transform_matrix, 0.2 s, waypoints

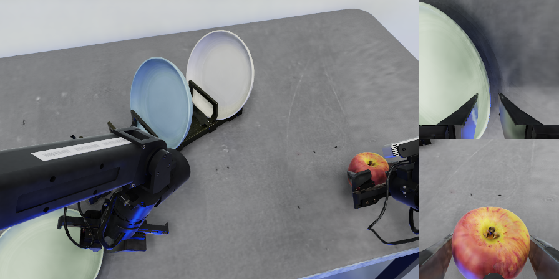R 270 -361 68, 79 6 -60, 7 -100 -1, 70. L 253 134 33, 5 47 -88, -7 -88 -47, 21. Camera -35 19 617, 63 -15 -76, -24 -97 0
right matrix: 0.603 0.070 0.794 0.270 0.033 -0.997 0.063 -0.361 0.797 -0.012 -0.604 0.068; gripper: 0.070
left matrix: 0.996 -0.070 0.054 0.253 -0.087 -0.878 0.470 0.134 0.014 -0.473 -0.881 0.033; gripper: 0.021

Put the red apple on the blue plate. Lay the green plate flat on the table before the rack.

right matrix: 0.573 0.114 0.812 0.275 0.060 -0.994 0.096 -0.371 0.818 -0.006 -0.576 0.075; gripper: 0.057
left matrix: 0.997 -0.080 0.018 0.244 -0.078 -0.865 0.496 0.136 -0.024 -0.496 -0.868 0.044; gripper: 0.022
